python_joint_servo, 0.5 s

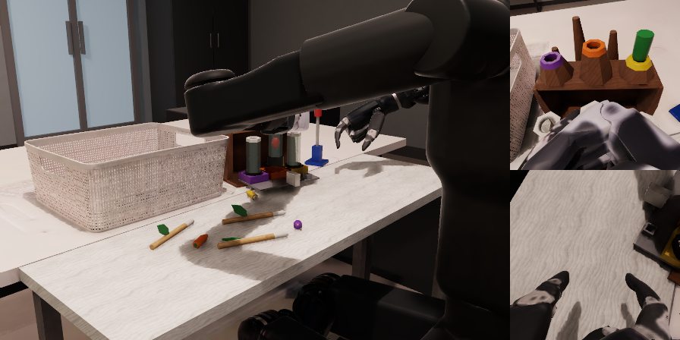R joints -32 -57 28 7 8 -1 38, 420 -226 81, -25 63 -74, 93 36 0, 53, tips 6 85 172, 7 157 180, -12 101 122, -23 102 122, -37 101 124. L joints -72 23 -83 7 101 1 1, 533 -77 129, 85 -11 -52, -17 -98 -6, 28, tips 29 108 163, 31 160 168, 30 111 106, 50 114 101, 65 118 97. Camera -250 746 357, 69 -67 -28, -70 -72 0
right.servo_j([-0.558, -0.988, 0.490, 0.121, 0.145, -0.024, 0.656])
right.gripper.move(0.053)
right.move_thumb(0.006, 0.085, 0.172)
right.move_index(0.007, 0.157, 0.180)
right.move_middle(-0.012, 0.101, 0.122)
right.move_ring(-0.023, 0.102, 0.122)
right.move_little(-0.037, 0.101, 0.124)
left.servo_j([-1.249, 0.403, -1.444, 0.123, 1.757, 0.019, 0.020])
left.gripper.move(0.028)
left.move_thumb(0.029, 0.108, 0.163)
left.move_index(0.031, 0.160, 0.168)
left.move_middle(0.030, 0.111, 0.106)
left.move_ring(0.050, 0.114, 0.101)
left.move_little(0.065, 0.118, 0.097)

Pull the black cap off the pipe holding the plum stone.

right.gripper.move(0.058)
right.move_index(0.007, 0.156, 0.180)
left.servo_j([-1.239, 0.343, -1.466, -0.089, 1.783, -0.011, -0.227])
left.gripper.move(0.000)
